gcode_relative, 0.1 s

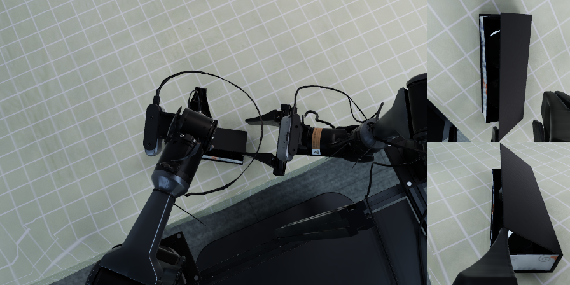R 162 31 60, 48 80 -36, 86 -52 0, 63. L 206 127 150, 21 -10 -97, 84 -49 24, 0. Camera -15 187 1172, 17 -7 -98, -40 -92 0

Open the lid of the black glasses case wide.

T1 G91 G1 X2.5 Y-0.4 Z2.6 A0.2 B0.1 C-0.2 S62.1
